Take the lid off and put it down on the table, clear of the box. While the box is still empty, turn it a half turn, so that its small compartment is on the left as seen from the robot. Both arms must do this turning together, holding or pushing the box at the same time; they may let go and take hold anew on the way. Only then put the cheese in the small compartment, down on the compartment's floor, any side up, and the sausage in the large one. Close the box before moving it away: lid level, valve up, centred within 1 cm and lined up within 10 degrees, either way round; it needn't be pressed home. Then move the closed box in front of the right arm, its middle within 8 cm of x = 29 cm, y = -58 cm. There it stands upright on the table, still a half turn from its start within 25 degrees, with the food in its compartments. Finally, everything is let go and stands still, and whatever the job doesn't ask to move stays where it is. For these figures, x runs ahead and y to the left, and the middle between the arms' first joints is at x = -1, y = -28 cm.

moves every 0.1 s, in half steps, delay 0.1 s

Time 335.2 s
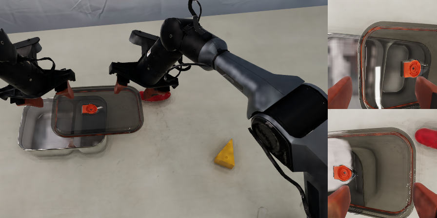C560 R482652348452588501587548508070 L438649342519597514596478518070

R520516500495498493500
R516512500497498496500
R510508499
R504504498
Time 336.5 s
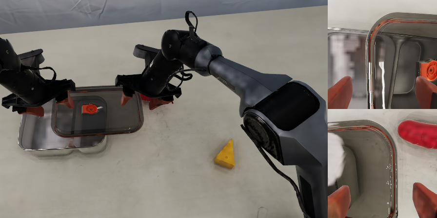C560 R484664347456590494589544507070 L436658340519598509596480517070

R478510495 L518520502
R476502497 L524512503
R474496497 L528510501
R478494501 L526510501
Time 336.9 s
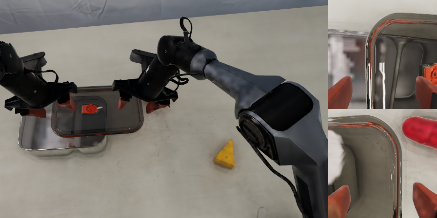C560 R482667346456589494589545509070 L437660341519598509596480517070

R480494500 L524510501
R480496500 L524510503
R478498497 L526510503
R478498497 L528510503
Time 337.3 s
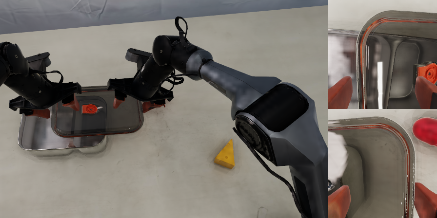C560 R479666346455589495589545508070 L439661341519598509596479517070

R482498496 L524508505
R486496496 L520506504
R488496497 L520506504
R486496496 L520506504
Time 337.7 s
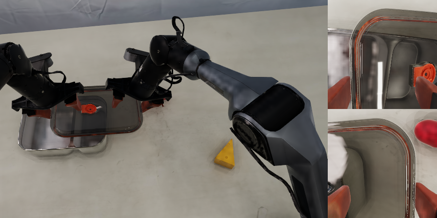C560 R478666347456590495589545507070 L440661341519598509596479518070

R486496496 L520506502
R488494497 L518506502
R486494496 L518506502
R486494496 L516504502
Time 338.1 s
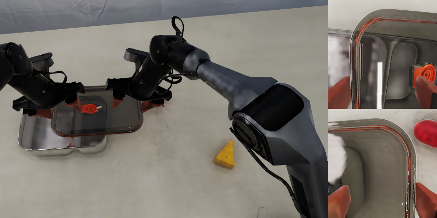C560 R479666347456590495590544507070 L440661341519598509596480519070

R486494496 L516504502
R486494496 L516504502
R486494496 L516504502
R486494496 L516504502
R486494496 L516504500
R486494496 L516504500
R488494497 L514504502
R488494497 L514504502
R488494497 L514504500
R488494497 L514504500
R488494497 L514504500
R488494497 L514504500
R488494497 L514504500
R490482497504500498500 L514496500505500493500
R490468497509500495500 L512486499509502489500
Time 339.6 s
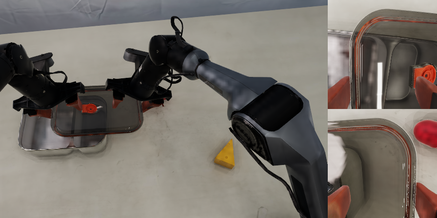C560 R479666347457590495590543508070 L440662341519598509596480519070

R492456497513500492500 L510478497514502486500
R493446495515500490500 L510472497514500484500
R493442495515500492500 L510466497516500484500
R493444493515500494500 L513466495516500484500
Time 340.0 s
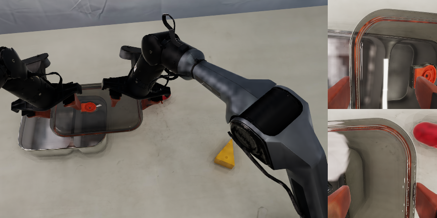C560 R479663347463593500593537510070 L440660341524596515595474517070

R494456487510500497500 L513474490512500487500
R494468483508500499500 L514480486507502489500
R494478479 L514484482505502493500
R495486475 L515486478503502494500
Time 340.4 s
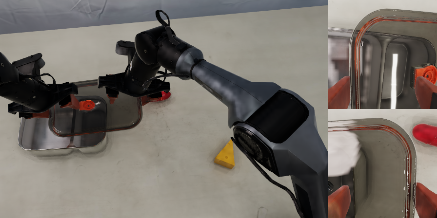C560 R479657345467594505594532512070 L440658340528594520594469515070

R495490475 L515486478503502494500
R495490477503502504500 L513486479
R494490485 L514486488
R493490493 L513486494
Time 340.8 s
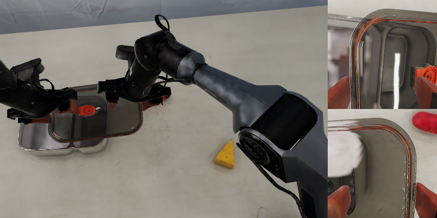C560 R479657341468594504594532511070 L441658336529594519594469515070

R492490499 L512488499
R492492501 L512488499
R494492501 L512488499
R494494499 L512488497
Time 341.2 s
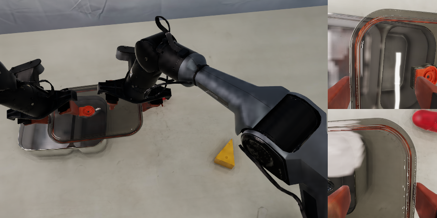C560 R479656341467594505594532511070 L441657336528594519594469514070

R494496499 L512488497
R494496499 L512488497
R494496499 L512488497
R497496494 L515486492
R499494488 L518486486
R505494478 L523484479
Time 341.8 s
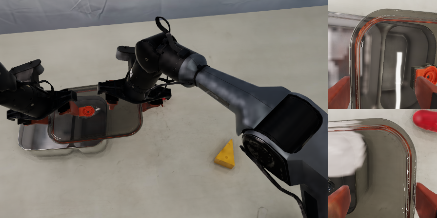C560 R479656340467594506594533511070 L441657335528594520594469514070

R509494473 L525484473
R512492469 L528484467
R512492465 L528482465
R512492465500502502500 L530482465501500494500
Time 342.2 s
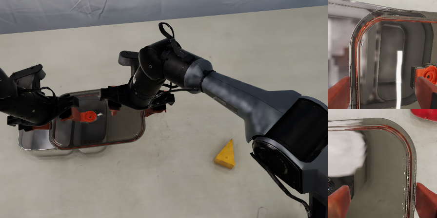C560 R481655336467594506594532511070 L443657331529594519594469514070

R512494465 L528484465
R513496463 L529486463500502496500
R513496461 L529486461
R515496460 L531486459
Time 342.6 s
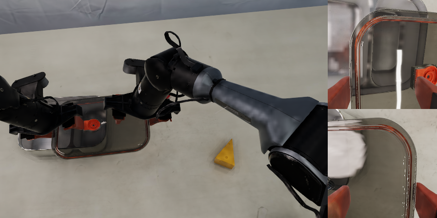C560 R485654329467594506594532510070 L446656325529594519594468513070

R515498458502502502500 L531488457
R515498458 L530490455
R515498458 L530490455
R515496458502502504500 L529490457504500497500
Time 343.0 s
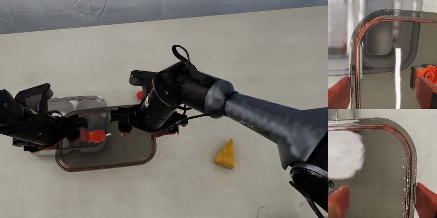C560 R488654321467594506594532509070 L450656317529594518594468512070

R515496460 L529488457504500497500
R515498460 L527490459504502497500
R515498460504504502500 L527490459
R515500460 L527492459
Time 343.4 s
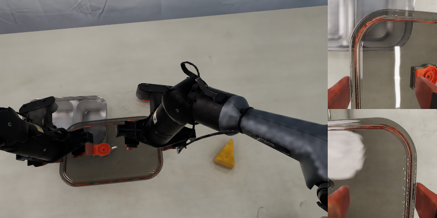C560 R492654313467594506594532509070 L453656309530594517594468511070

R517500462 L527492459504500497500
R517500464 L527492461505498495500
R516498466503502504500 L527492463504498497500
R514502465503502504500 L527496463504498497500
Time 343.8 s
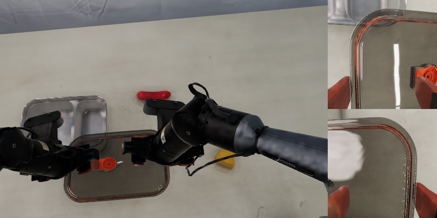C560 R496655305468595506595532508070 L457656301530594517594468510070

R514504467503502504500 L526498465504500497500
R512514471503504504500 L524508469506500497500
R511522475505504505500 L524516471507498495500
R508534481505502505500 L521528476507498495500
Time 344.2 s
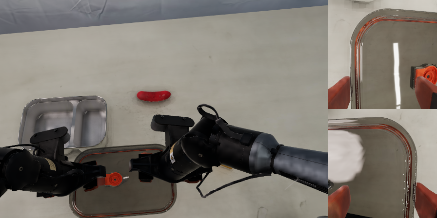C560 R499657296468595505595532507070 L461658294530594515594468509070

R506540485505502505500 L520536482507498495500
R505544489506502503500 L520538486507498495500
R505546489506504503500 L520540486507496495500
R503544492503504504500 L517536490506496497500
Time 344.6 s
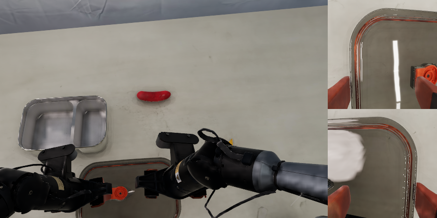C560 R502664291468595506595532507070 L463666288530594516594468508070

R502542496503504504500 L517534494506496497500
R500534504503504504500 L514526500504496497500
R497530508506502503500 L511522505505496495500
R495526511506500503500 L509518509507498495500
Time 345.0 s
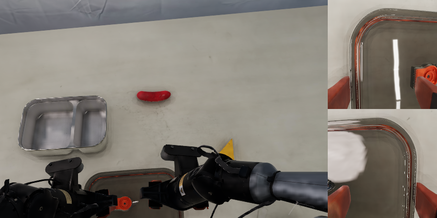C560 R503671288467594506594532505070 L465672285530594516594468509070

R495526511 L509518511506498497500
R494524515 L508516515506498497500
R492524515 L506514515506498497500
R492514517 L506506517506498497500
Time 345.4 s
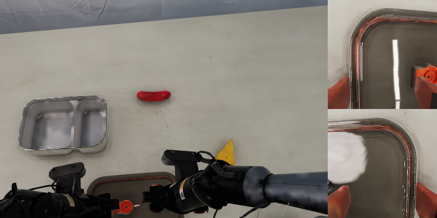C560 R504675287467594506595532505070 L465677284530594515594468509070

R492506517506500503500 L506498517506498497500
R492500517 L506492517506498497500
R492500517 L506490517506498497500
R492498517 L506490517506498497500
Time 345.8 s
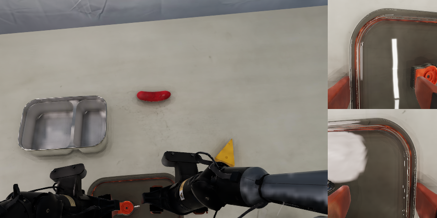C560 R504677287467594506595532505070 L465678284531594516594468509070

R492498517 L506490517506498497500
R492498517 L506490517506498497500
R492498517 L506490517506498497500
R514496516 L484490512506498497500
R538494517 L465488508506498497500
R546474516 L457466505506498497500
R553460511 L456452497
R535432510501492492500 L462424499498500504500
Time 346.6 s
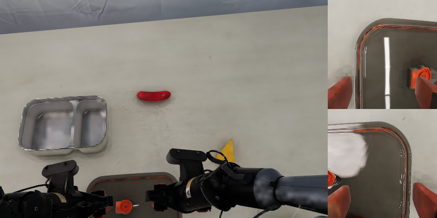C560 R505672288462592509592538506070 L462674286533592521593464509070

R519414510502486486500 L466402512497502506500
R487434521508474483500 L455420553501500512500
R464464532514466482500 L439450583502500516500
R451494536517460480500 L431476606504500521500
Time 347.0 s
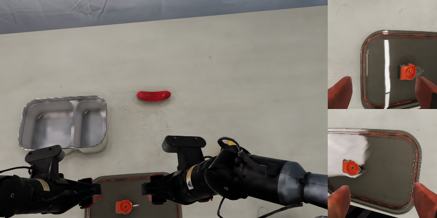C560 R502658290461591509591538516070 L458661291532593520594466508070

R447510536519454480500 L428490614504502521500
R447514538519454480460 L427496616502504520460
R449514538519452480460 L427496618504504521460
R449514540519454478460 L427494616504502521460
